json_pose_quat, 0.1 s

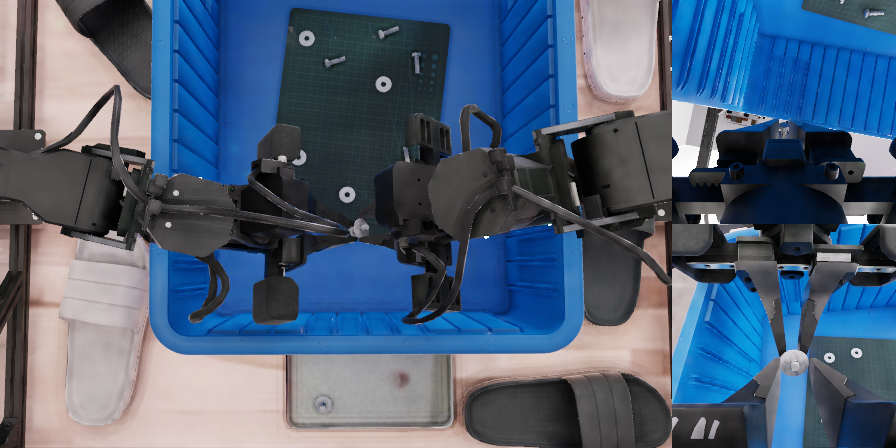R -81 -28 232, -13 73 -67, 99 2 -17, 20. L -85 -2 213, -8 -90 -44, 98 0 -18, 10. Camera -118 -7 861, 6 2 -100, 0 -100 -2
{"right": {"position": [-0.081, -0.028, 0.232], "rotation": [0.338, -0.665, -0.628, -0.222], "gripper": 0.020}, "left": {"position": [-0.085, -0.002, 0.213], "rotation": [0.317, 0.564, 0.633, -0.425], "gripper": 0.010}}

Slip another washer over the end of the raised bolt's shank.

{"right": {"position": [-0.081, -0.028, 0.233], "rotation": [0.338, -0.663, -0.630, -0.221], "gripper": 0.035}, "left": {"rotation": [0.317, 0.564, 0.633, -0.426], "gripper": 0.000}}
